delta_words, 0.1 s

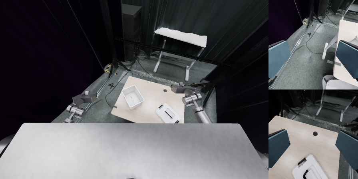R 401 671 459, 1 68 73, 100 0 -1, 82. L -398 725 401, 1 68 73, 100 -1 0, 82. Base. Camera 989, 1 85 53, 100 -1 0

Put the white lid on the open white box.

R right 0 L right 0 tipaway 0 B508505510
